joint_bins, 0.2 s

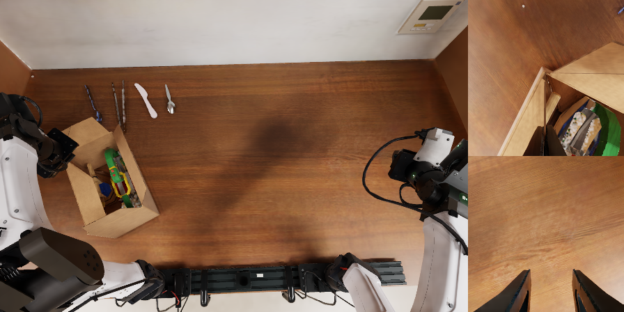R joints -35 62 50 -34 -12 -11, 281 -403 206, 66 -22 -71, -33 -95 -1, 30. L joints 30 95 86 -63 -5 -23, 312 458 185, 20 24 -95, 81 -58 3, 2. Camera 67 31 793, 36 -2 -93, -3 -100 0

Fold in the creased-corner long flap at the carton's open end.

128 128 128 128 128 128 82 142 116 110 146 155 130 0
